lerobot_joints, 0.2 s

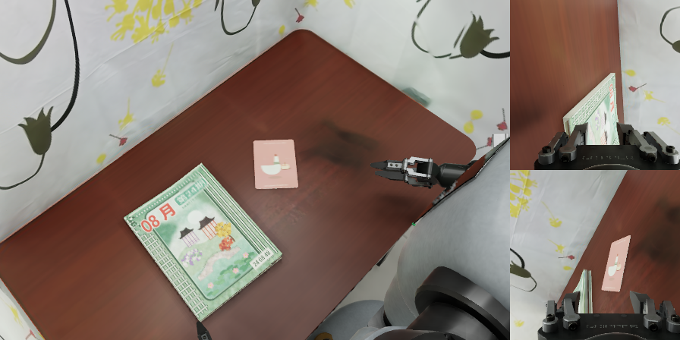R joints -131 29 18 121 101 23 -24, 254 -198 105, 84 45 -29, -8 -43 -90, 60. L joints 139 -40 -30 -116 -125 -10 31, 265 278 76, 90 -27 -34, 32 -10 94, 35. Camera 58 346 953, 37 -36 -85, -70 -72 0
{"right_j1.pos": -130.7, "right_j2.pos": 28.5, "right_j3.pos": 18.2, "right_j4.pos": 120.6, "right_j5.pos": 101.2, "right_j6.pos": 23.5, "right_j7.pos": -24.2, "right_grip.pos": 59, "left_j1.pos": 138.9, "left_j2.pos": -40.2, "left_j3.pos": -30.0, "left_j4.pos": -115.6, "left_j5.pos": -124.7, "left_j6.pos": -10.4, "left_j7.pos": 31.0, "left_grip.pos": 34}

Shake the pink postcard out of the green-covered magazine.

{"done": true}
